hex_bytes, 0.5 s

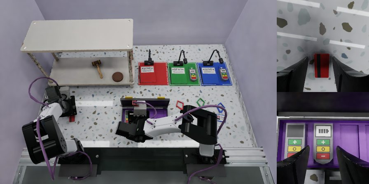R -15 921 365, 1 55 84, 100 0 -1, 51. L -397 947 412, -9 89 46, 98 1 17, 50. Camera 964, -2 87 50, 100 2 0

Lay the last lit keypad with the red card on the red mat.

7BB7FC82A8008008006577FF8028088018078016B5
